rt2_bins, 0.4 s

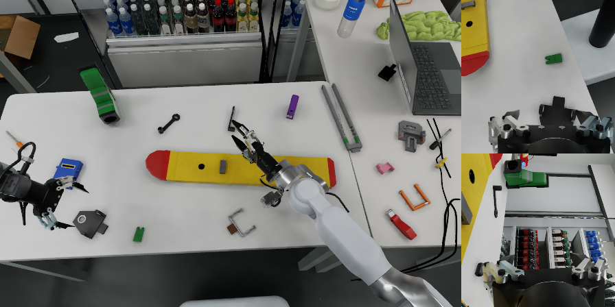R 656 16 126, 77 63 5, -6 0 100, 90. L 429 425 109, 1 -36 -93, -96 25 -11, 90. Camera 168 37 896, 47 -1 -88, -3 -100 0

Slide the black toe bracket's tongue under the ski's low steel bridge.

0 132 130 128 122 124 129 0 124 137 114 148 143 97 0
